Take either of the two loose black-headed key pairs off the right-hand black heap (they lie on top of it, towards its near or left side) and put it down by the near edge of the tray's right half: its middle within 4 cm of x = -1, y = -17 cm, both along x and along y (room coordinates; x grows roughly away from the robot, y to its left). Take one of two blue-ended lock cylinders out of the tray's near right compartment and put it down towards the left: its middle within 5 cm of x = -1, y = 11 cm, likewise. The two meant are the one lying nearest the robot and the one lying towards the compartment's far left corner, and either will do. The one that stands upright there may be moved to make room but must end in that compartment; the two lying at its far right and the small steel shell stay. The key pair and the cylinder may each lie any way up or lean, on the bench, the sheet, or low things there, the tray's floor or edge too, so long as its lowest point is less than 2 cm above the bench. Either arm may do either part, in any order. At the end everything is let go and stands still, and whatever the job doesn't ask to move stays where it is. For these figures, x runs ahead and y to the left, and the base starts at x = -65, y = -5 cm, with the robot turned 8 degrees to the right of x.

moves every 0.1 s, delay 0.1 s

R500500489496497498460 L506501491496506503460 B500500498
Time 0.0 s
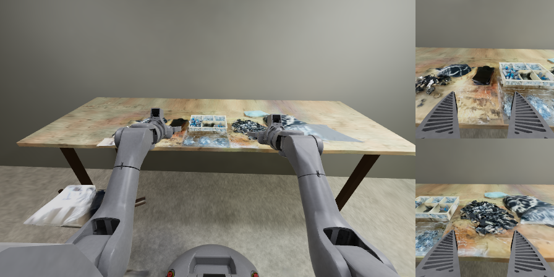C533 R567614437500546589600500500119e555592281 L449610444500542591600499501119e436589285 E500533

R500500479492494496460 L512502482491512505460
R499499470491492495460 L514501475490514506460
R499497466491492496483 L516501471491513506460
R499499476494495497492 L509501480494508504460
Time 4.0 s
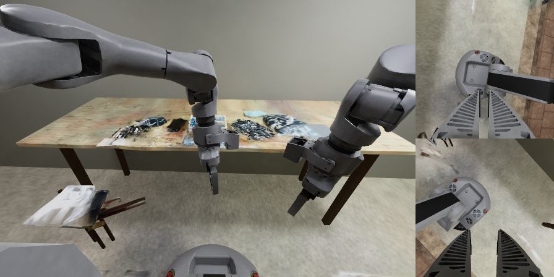C533 R566614325495600505568499573058e630527280 L508623346511597479512478403017e443497324 E500533

R500491496499496498500 L511500491496507502500
R500492501 L507500495498504501500e519492497
R500496498499498499500 L506499496498504501500e519491496
R500499493497498499500 L506497497498505501500
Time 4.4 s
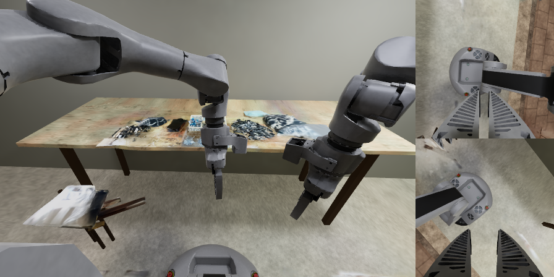C533 R566612323497600502565500576058e629522282 L510624342506596473506473404017e453496323 E500533

R501497497498498498500 L506498497498505501500
R501497497498497498500 L505500496498505502500
R500498494497497499500 L505500496497505502500
R501497497498497498500 L505500495497505501500
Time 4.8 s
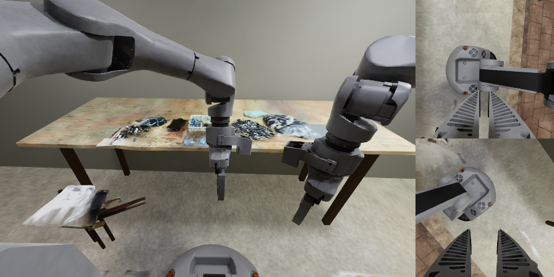C533 R566612321498600498563502577058e628519284 L511623341502595470501470405017e459495323 E500533

R501497498 L504500497498504501500
R501498499 L502500499e510497497
Le506496497
L503499501
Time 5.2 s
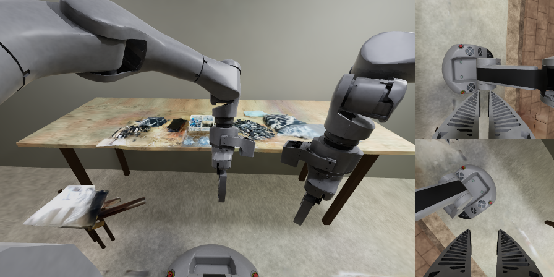C533 R566611320500600497562502579058e627516285 L512623339499594467498467406017e463495322 E500533

L502500501
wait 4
B505500500
B510500500
B515499500
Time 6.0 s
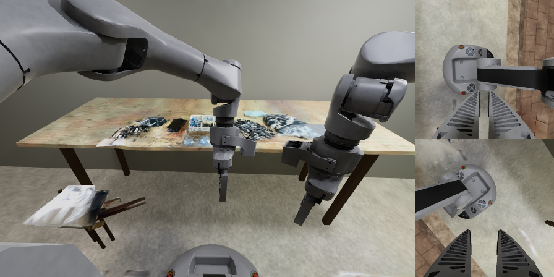C533 R566611320500600497562502579058e627516286 L513623340500595467498467405017e464495322 E500533

B518499500
B520499500
B521499500
B521499500
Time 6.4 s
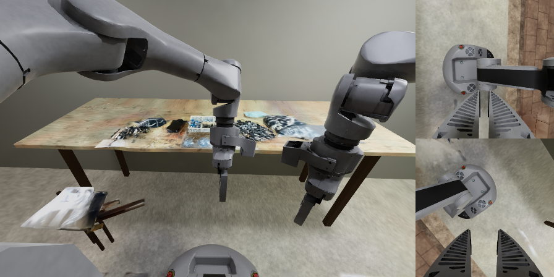C533 R566611320500600497562502579058e627516285 L513624340500595467498467405017e464495322 E500533

B522499500
B522498500
B522498500
B522498500
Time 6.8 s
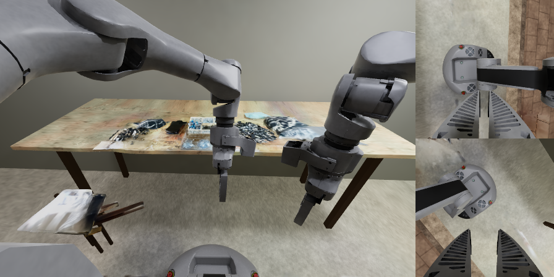C533 R566611320500600497562502579058e627516285 L513624340500595467498467405017e464495322 E500533

B521498500
B521498500
B521497500
B521497500
